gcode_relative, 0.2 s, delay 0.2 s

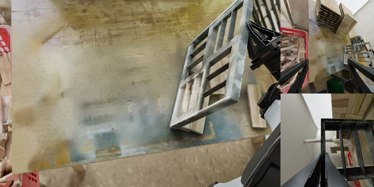R 402 -319 297, 82 56 12, 1 19 -98, 12. L 279 309 353, 70 -35 -62, 1 -87 50, 98. Camera -2 4 852, 38 -9 -92, -3 -100 8

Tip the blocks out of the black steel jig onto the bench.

T1 G91 G1 X-0.6 Y0.6 Z0.6 A0.1 B0.0 C0.1 S0.0
